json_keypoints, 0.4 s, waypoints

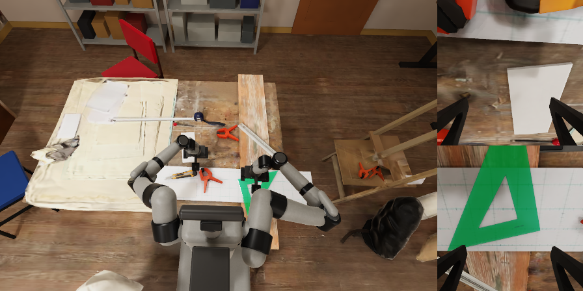R 309 -187 151, -1 0 -100, 2 100 0, 89. L 493 123 52, 22 7 -97, -7 100 5, 89. Camera -192 -17 1304, 52 1 -86, 3 -100 1
{"right": {"points": [310.0, -187.1, 271.3, 307.9, -241.9, 151.5, 310.4, -132.9, 151.2]}, "left": {"points": [466.8, 115.4, 169.1, 488.9, 177.7, 55.1, 496.3, 68.7, 49.4]}}

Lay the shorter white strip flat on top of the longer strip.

{"left": {"points": [498.4, 151.1, 146.8, 522.6, 220.2, 37.0, 537.8, 111.7, 27.1]}}
